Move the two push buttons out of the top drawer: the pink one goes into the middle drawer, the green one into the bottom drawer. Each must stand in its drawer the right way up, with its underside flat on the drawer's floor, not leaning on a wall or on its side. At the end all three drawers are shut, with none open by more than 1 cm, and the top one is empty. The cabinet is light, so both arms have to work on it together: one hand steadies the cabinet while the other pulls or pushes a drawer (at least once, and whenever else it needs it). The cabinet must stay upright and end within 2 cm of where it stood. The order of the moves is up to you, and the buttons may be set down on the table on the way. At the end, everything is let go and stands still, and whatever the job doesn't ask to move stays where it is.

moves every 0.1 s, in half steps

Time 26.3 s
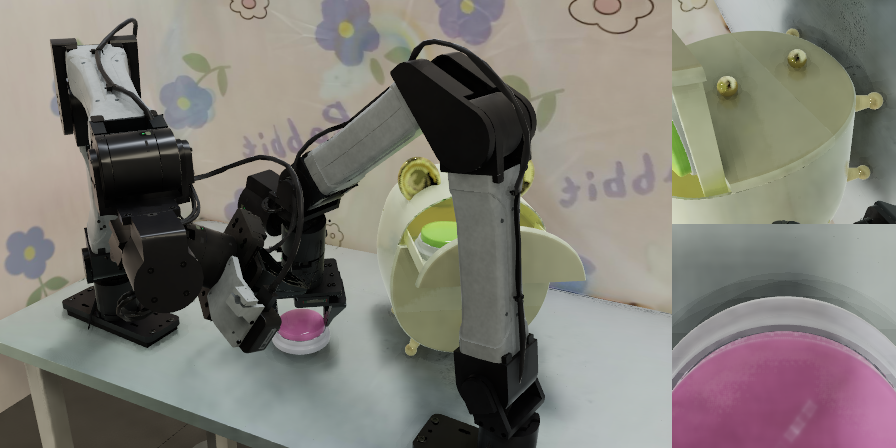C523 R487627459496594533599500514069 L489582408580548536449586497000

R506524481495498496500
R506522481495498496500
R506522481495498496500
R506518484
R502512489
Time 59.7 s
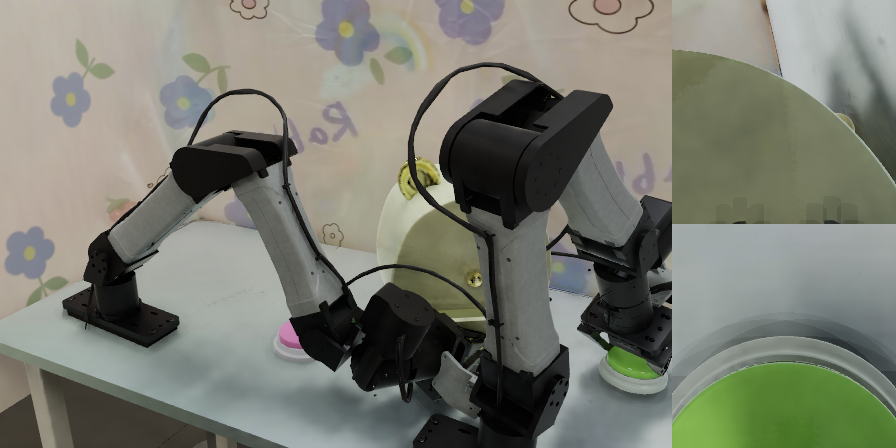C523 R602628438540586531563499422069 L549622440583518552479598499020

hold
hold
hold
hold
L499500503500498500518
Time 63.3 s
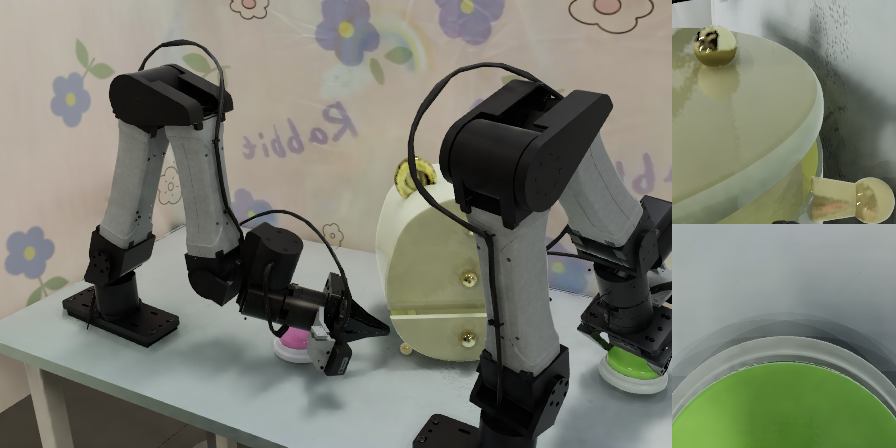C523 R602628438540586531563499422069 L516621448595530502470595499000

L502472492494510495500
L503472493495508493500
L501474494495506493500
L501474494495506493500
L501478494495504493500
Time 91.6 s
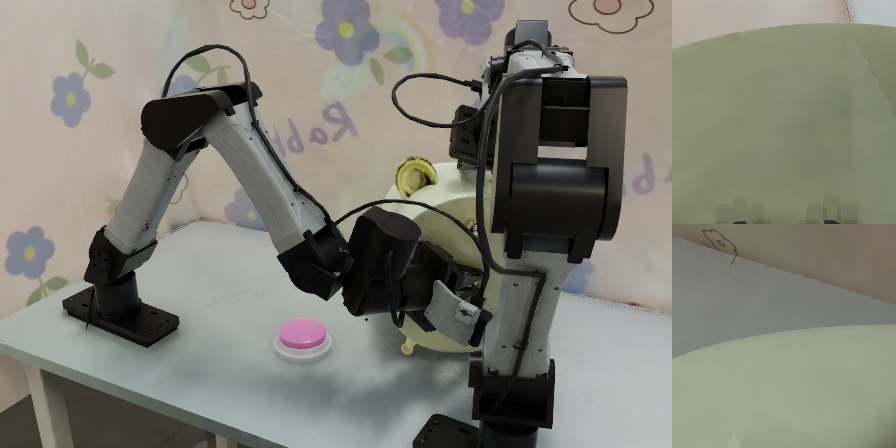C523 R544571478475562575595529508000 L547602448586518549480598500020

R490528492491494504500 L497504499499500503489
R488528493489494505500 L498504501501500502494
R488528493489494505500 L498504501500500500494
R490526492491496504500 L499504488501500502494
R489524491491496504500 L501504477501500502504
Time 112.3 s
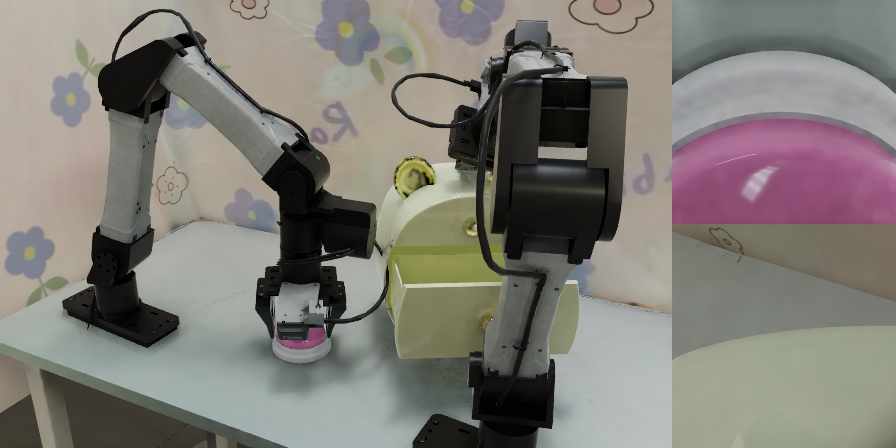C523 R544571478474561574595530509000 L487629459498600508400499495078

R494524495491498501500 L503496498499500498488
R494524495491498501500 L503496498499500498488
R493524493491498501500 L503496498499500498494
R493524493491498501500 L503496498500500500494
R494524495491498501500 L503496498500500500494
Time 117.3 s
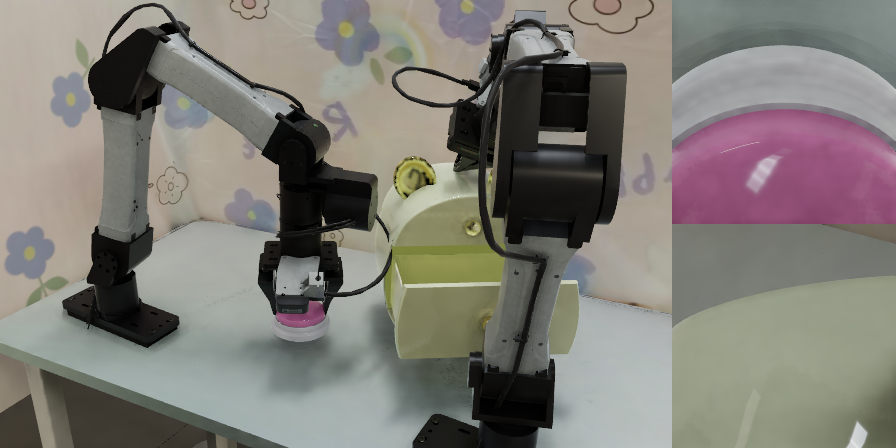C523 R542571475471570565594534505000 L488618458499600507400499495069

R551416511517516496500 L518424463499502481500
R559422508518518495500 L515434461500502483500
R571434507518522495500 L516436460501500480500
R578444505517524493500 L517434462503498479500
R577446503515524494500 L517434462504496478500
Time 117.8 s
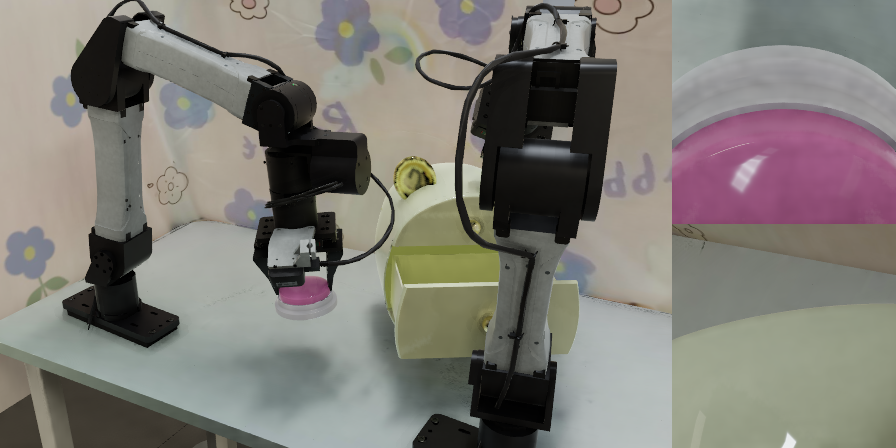C523 R553566475480570569594534493000 L490604449510599504401510500069

R570446503516522491500 L526428463505496475500
R564446502516520491500 L532426466504494473500
R562450501516520491500 L533432470504494473500
R548454503513516491500 L538432471504494473500
R532456505513510491500 L544432475506494474500
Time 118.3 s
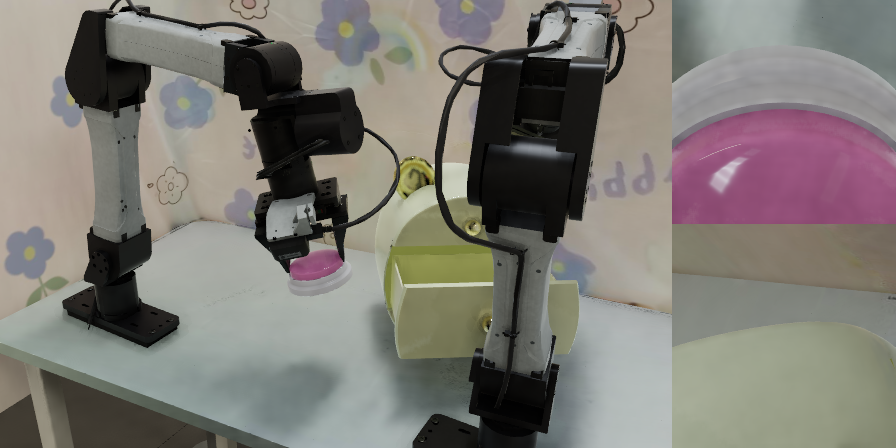C523 R561565474486569571592535485000 L494589441526597503403526501069

R524454507513506491500 L547434477506494474500
R523454506513506491500 L559448479509494477500
R523454506515506490500 L567462481509494482500
R523452506515506490500 L566472484510494483500
R518458505512504489500 L574484491508494487500
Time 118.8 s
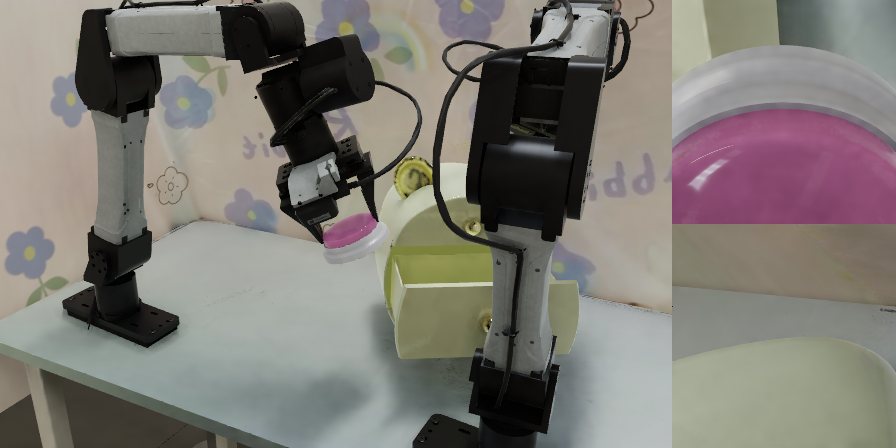C523 R563563475488567573593534484000 L505576436541591503409541500069

R511470502509504492500 L583490497509496492500
R506484501505502494500 L568502500509496496500
R504492499 L566514511510496500500
R502494499 L563518515510496500500
R501494497 L566518515509498499500
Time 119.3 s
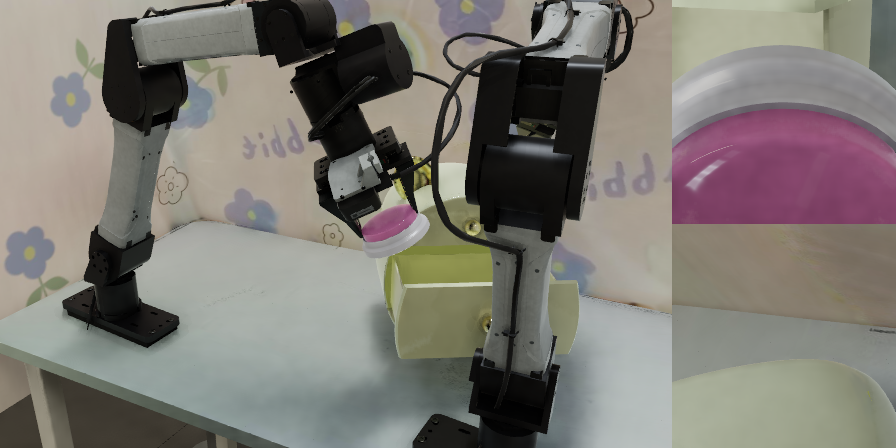C523 R564560475491566575593532483000 L516574434545589503411545499069

R499496498 L552520513508498502500
L546520510508498502500
L542518508507498503500
L538520510507498503500
L536522510507498503500
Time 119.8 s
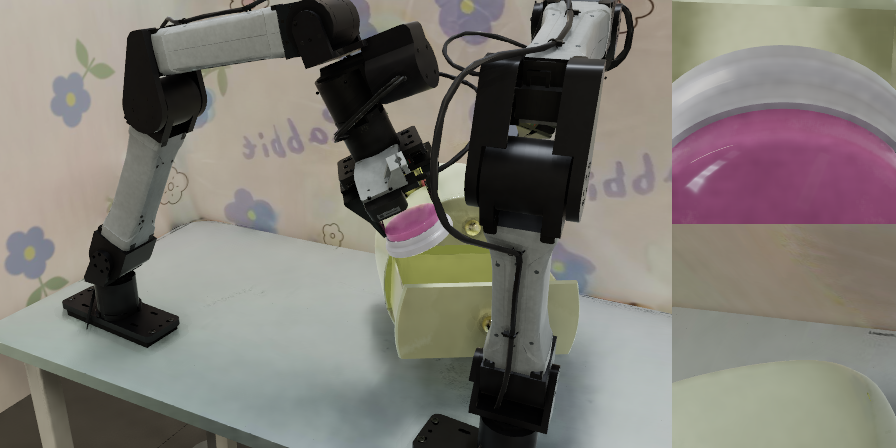C523 R564560475491565575593532484000 L523574435545589505411545499069

L533522509507498503500
L533522509505498504500
L533524509505498504500
L528524510505498504500
L520524508505498504500
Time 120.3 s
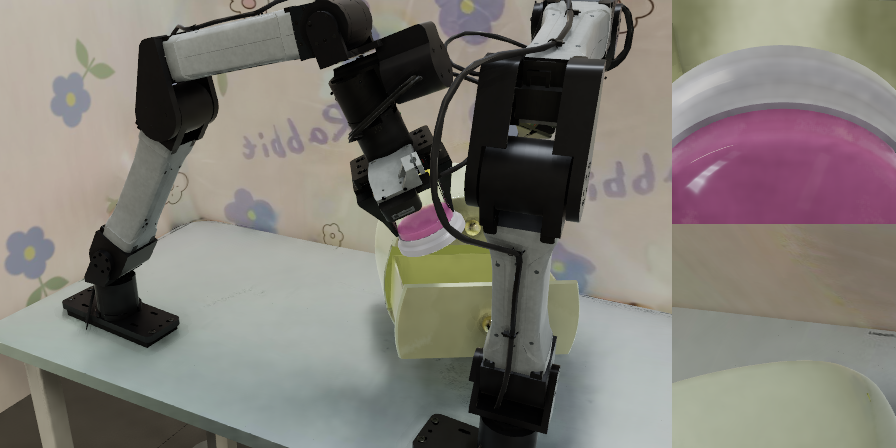C523 R564560475491565575593532484000 L526574435545589505411545500069

L516524506
L515522504
L515522504
L513522505
L512522507
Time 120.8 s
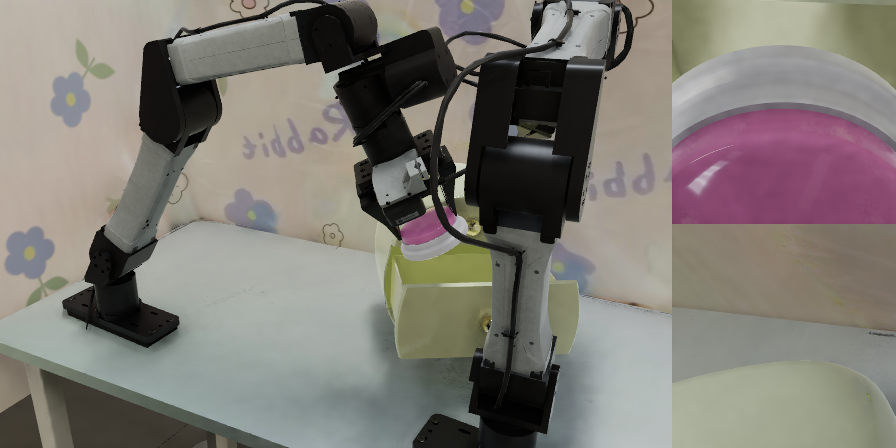C523 R564560475491565575593532484000 L527575435544590506410544500069

L506514505
L505504504
L501500502
hold
L507514503501498504500
L513528505502494511500
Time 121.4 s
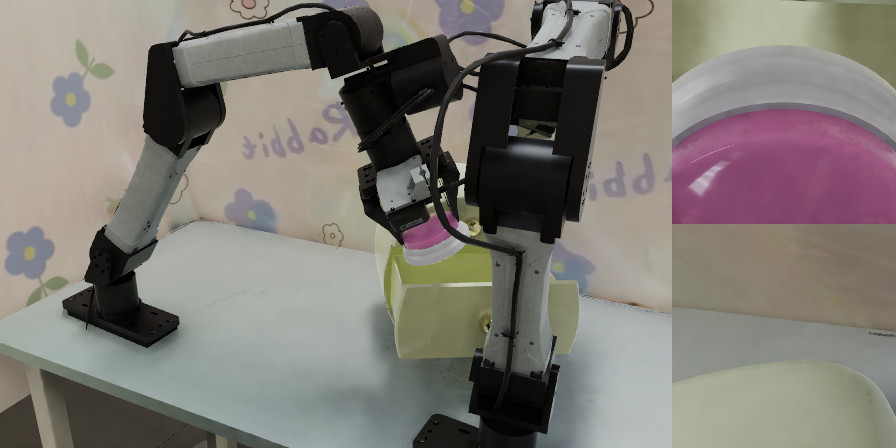C523 R564560475491565575593532484000 L528577436542590507409543500069

L519542506503492515500
L522548504500492514500
L523546501498494511500
L523542499496496508500
L521542495495496506500
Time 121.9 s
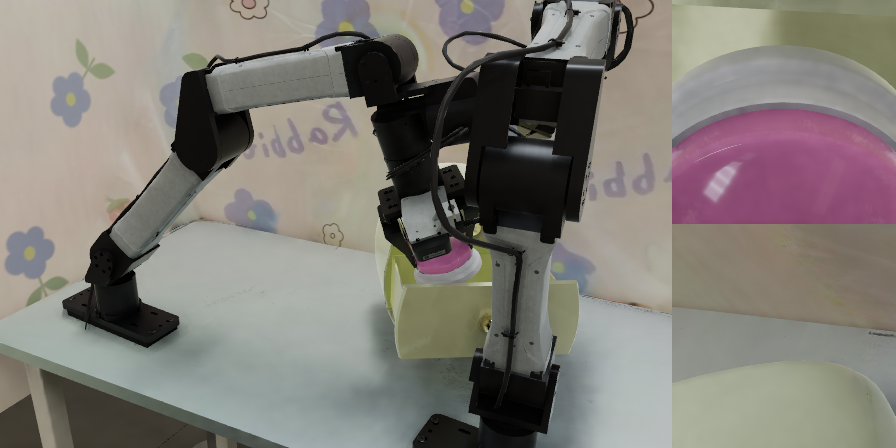C523 R564560475491565575593532484000 L533587438534593511406535498069

L520546494496498508500
L522548493495498506500
L519546492495500506500
L511532495495500506500
L505532494496500508500
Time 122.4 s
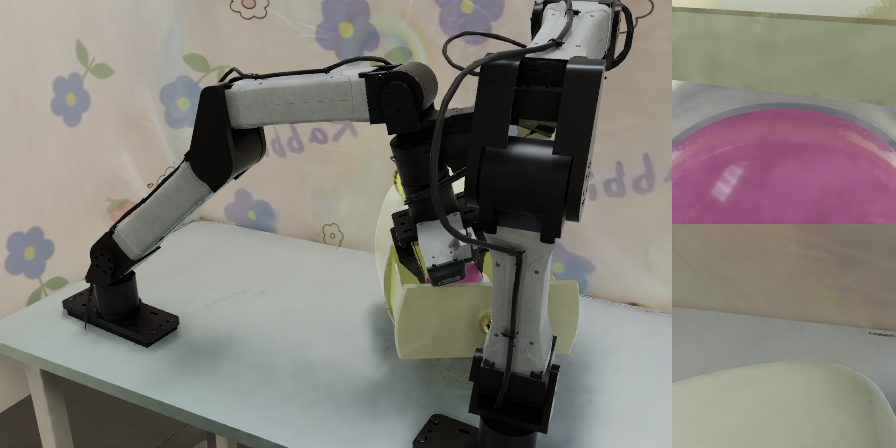C523 R564560475491565575593532484000 L537595438531595511405531496069

L505530494496500505500
L503522493496500505500
L500522493496500505500
L498526494497500507500
L499528496497500507500
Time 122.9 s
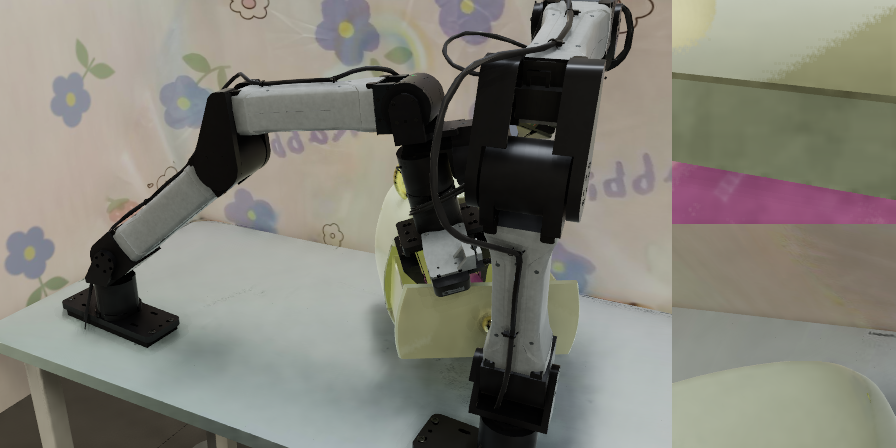C523 R564560475491565575593532484000 L538598438529595511405530496069

L499530496497500507500
L499532496497500507500
L498534497497502509500
L497530495497502509500
L497524495497502507500
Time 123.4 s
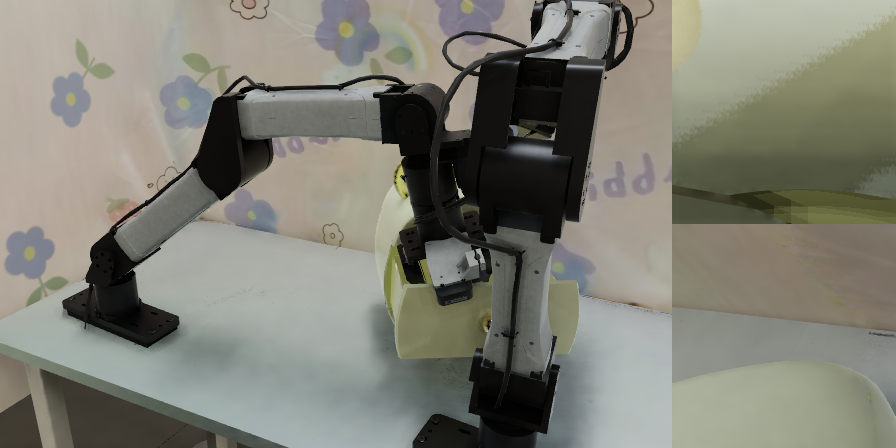C523 R564560475491565575593532484000 L539602438527596510404528496069

L495516493
L495508493
L494508495
L494506495
L495506496
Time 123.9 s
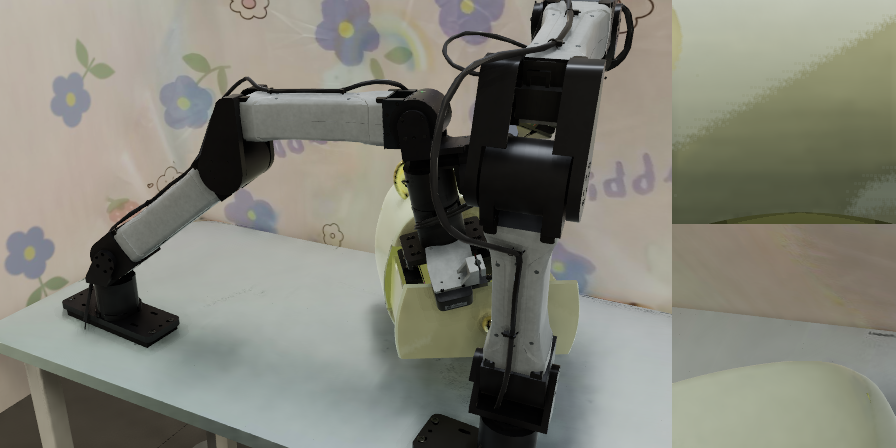C523 R564560475491565575593532484000 L539603438526596510404527496069

L495502496
hold
L497496502
L498492504
L498492504
L498492504
L498492504
L498492504
L498494504
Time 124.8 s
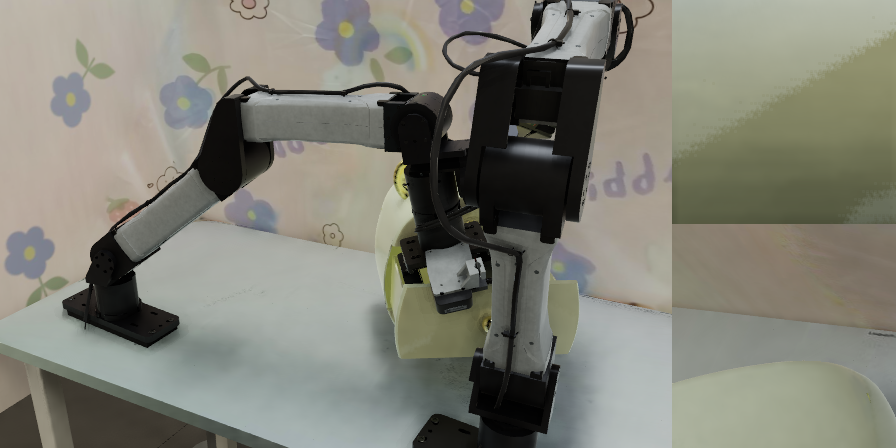C523 R564560475491565575593532484000 L539604437525596508403526496069

L499492503
L499494503
L501494502
L503494501
L500494500
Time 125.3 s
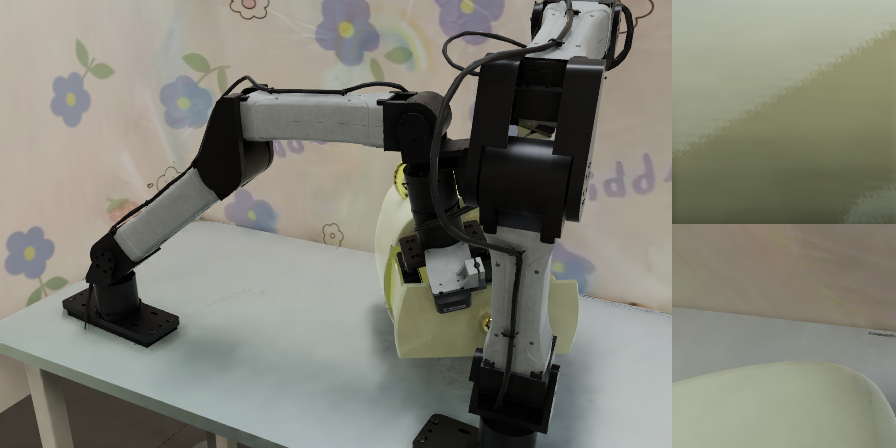C523 R564560475491565575593532484000 L538604437525596509403526496069

L502496499
L502496499
L502496499
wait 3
L501498497498500501514
L501498497498500501509
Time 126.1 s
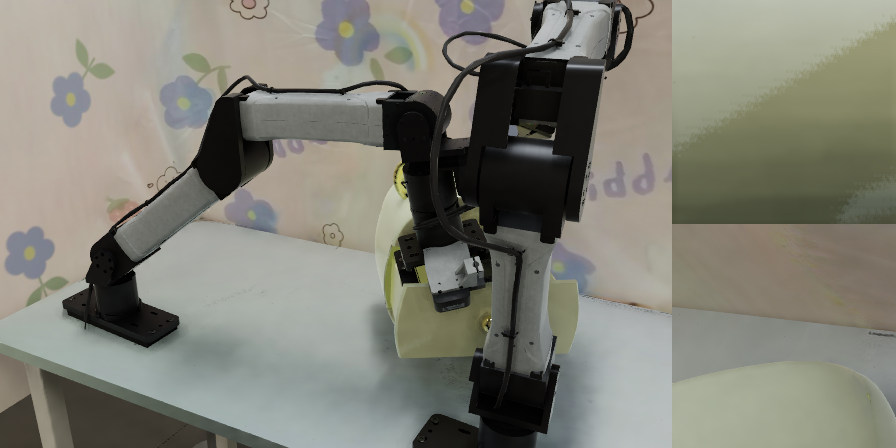C523 R564560475491565575593532484000 L538603438525596509403526496077

L505498497
L505506497
L502508496
L503508498
L503508498
L503508498
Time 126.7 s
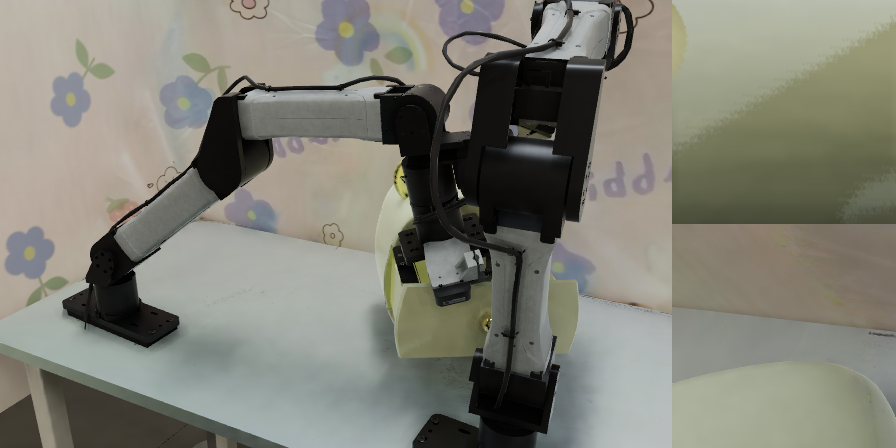C523 R564560475491565575593532484000 L538601437527596509404527496079

L502512499
L496500501501500502500
L493486500502500499500
L487468499501500494500
L484450499502500492500
L473424499501498487500
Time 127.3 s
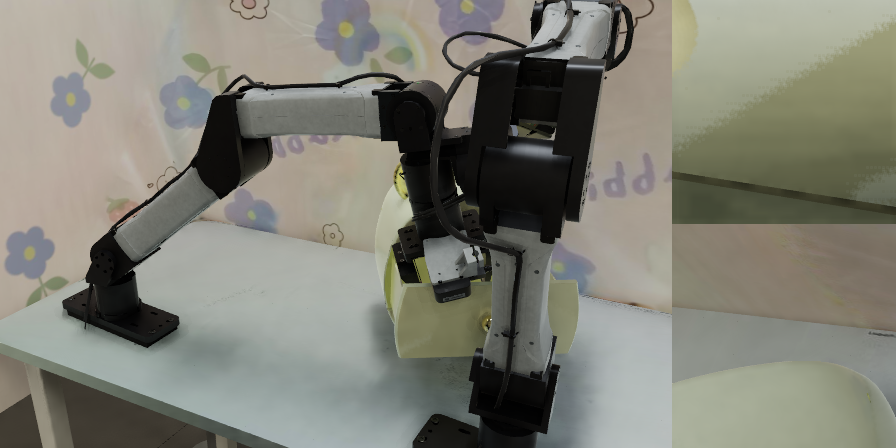C523 R564560475491565575593532484000 L538600438527596509404528496079

L464402500500498483500
L449392496501498477494
L437398490502498474494
L446422491503498479488
L438446487505494472488
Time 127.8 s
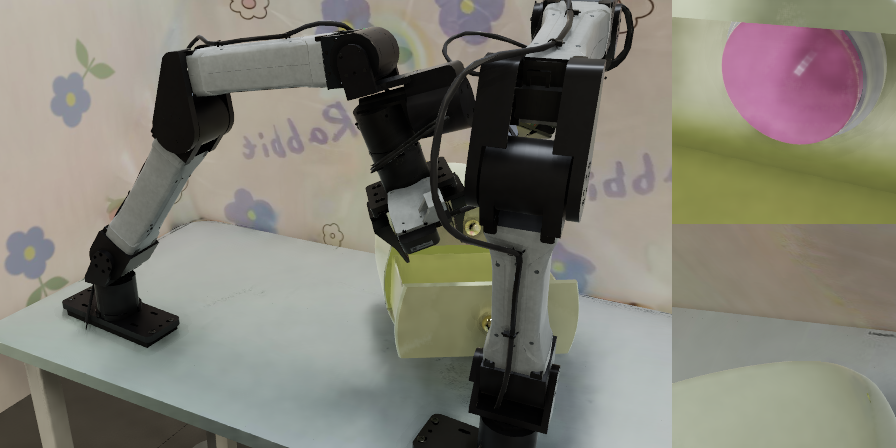C523 R564560475491565575593532484000 L530583436541591508409541498065

L430468483508492466488
L433478487508492473488
R473502504500490500500 L436484478509488467488
R447502505500482500500 L445496470511484459488
R427504506500474500500 L446520460516480460488
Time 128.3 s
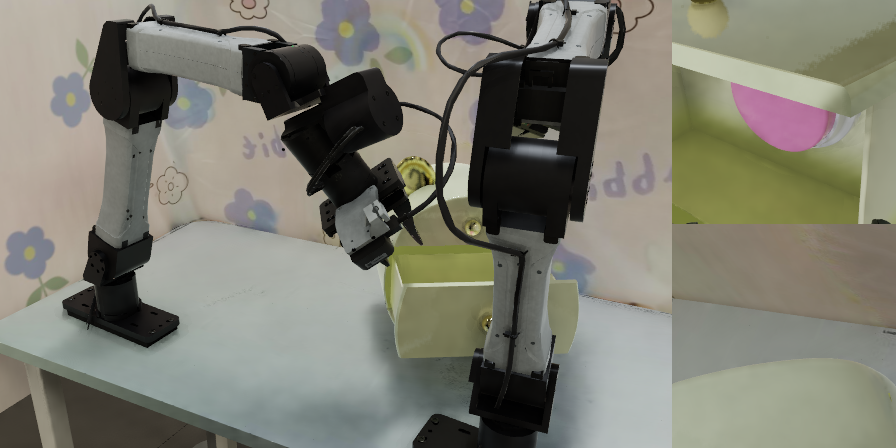C523 R560560476487565575594532488000 L518582427561579512421561499042

R419504505500472500500 L454528454516480460488
R429506503500476500500 L471524469512478465488
R431516501501476502500 L481528476513476462488
R432524500501476502500 L490536471513474459488
R443524495498482501500 L490542478515478468488
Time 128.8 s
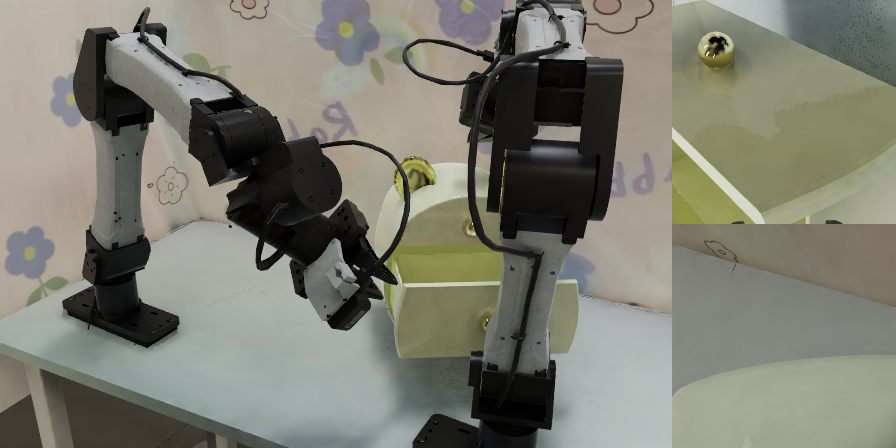C523 R546562478475565571595532504000 L513588415576561521438578498019

R463534492500488500500 L508560494515480475489
R480540492 L524556510511482478491
R488542489 L524550517512484482493
R490534490 L519548521514488488495
R492524491 L519542521513490491500
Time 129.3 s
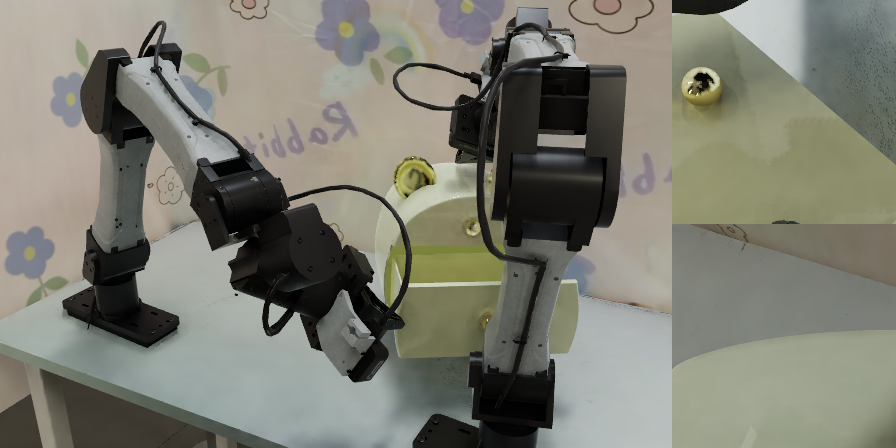C523 R543569478473565571595532507000 L517596412582550527449586496000

R492520491 L519540524513490494500
R492516491 L515538526514492495500
R492514491 L511536524512492497500
R493514493 L503528522512494499500
R492520491 L499524520510494500500
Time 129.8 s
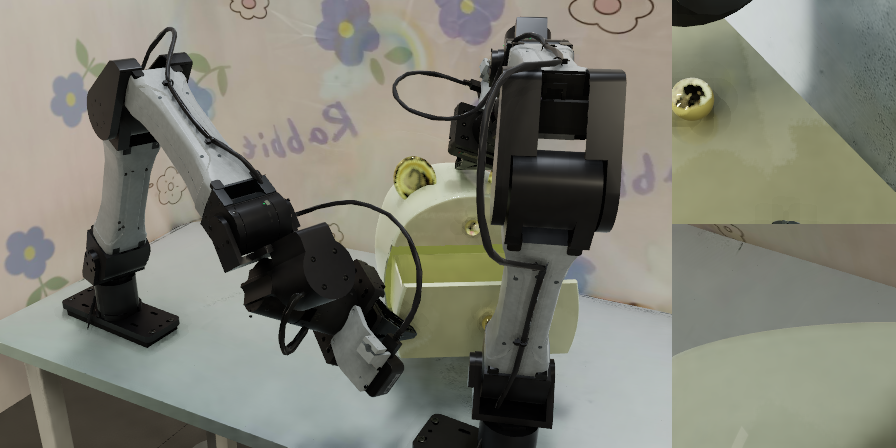C523 R543571478473564572595531508000 L520599413583547530452588497000

R492526491 L498520518510496500500
R492532491 L498520518510496500500
R493532490494498502500 L498520518510496500500
R493532490491498501500 L498520518508496502500
R492534488489498502500 L497516514506496501500
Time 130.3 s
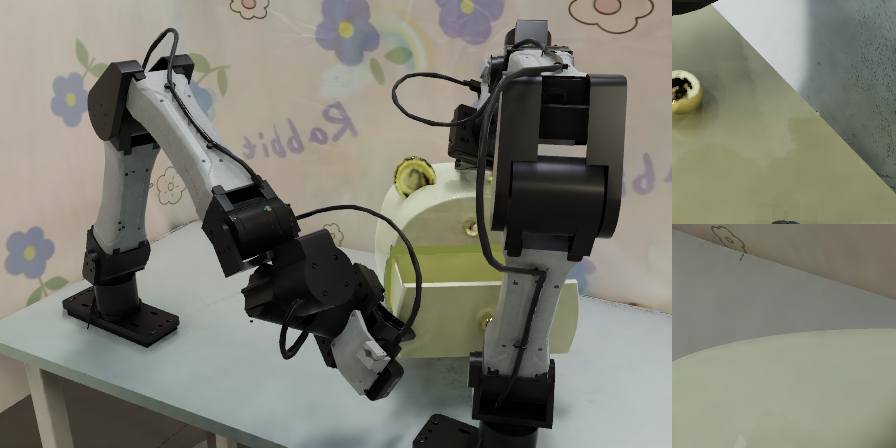C523 R543571478473562574595531509000 L520601414583546532452588499000

R493532490489498502500 L498508508
R493532490489498502500 L498502504
R492532488489498502500
R493532490489498502500
R493532490489498502500
R493532490489498502500
R493532490489498502500 L501502509
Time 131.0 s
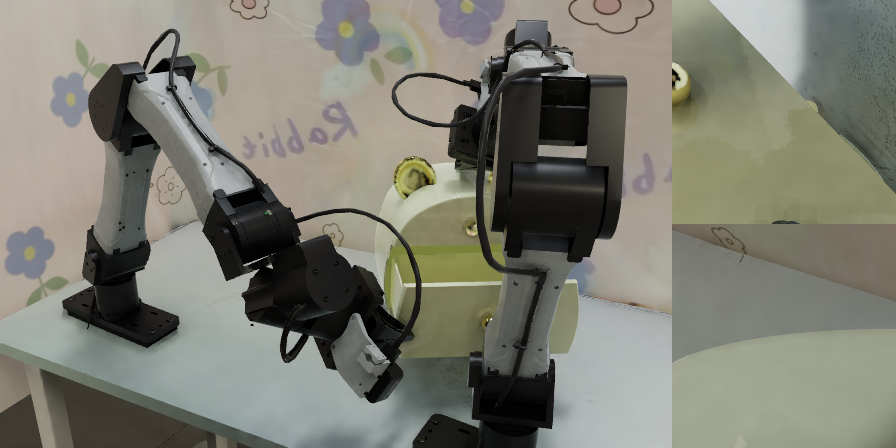C523 R543571478473561574595530509000 L520602415582546534452588500000

R493532490489498502500 L502502521
R493532490489498502500 L503500529
R493532490489498502500 L503490532
R493532490488498503500 L502478538
R493532490488498503500 L499470549
